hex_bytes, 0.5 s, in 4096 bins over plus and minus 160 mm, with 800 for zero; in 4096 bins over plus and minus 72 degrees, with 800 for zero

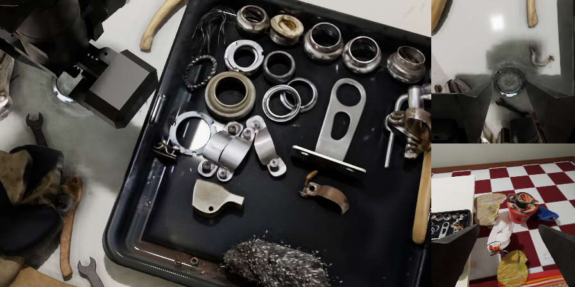R 365 474 47, 33 62 71, 90 0 -43, 85. L -143 732 308, -1 100 -1, 81 1 -58, 43. Camera 749, 0 95 31, 100 0 0

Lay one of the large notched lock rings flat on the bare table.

80080080080080080002D7FB7F38B18008028008C3
